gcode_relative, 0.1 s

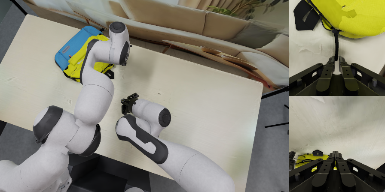R 475 -20 108, 18 65 -74, -96 27 1, 1. L 730 67 35, -1 2 -100, 93 36 0, 9. Camera 324 -178 1003, 23 7 -97, 28 -96 0

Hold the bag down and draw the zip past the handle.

T1 G91 G1 X0.0 Y0.0 Z0.0 A0.0 B0.0 C0.0 S0.1
T2 G91 G1 X0.3 Y-0.4 Z-0.1 A0.2 B-0.2 C0.0 S0.0
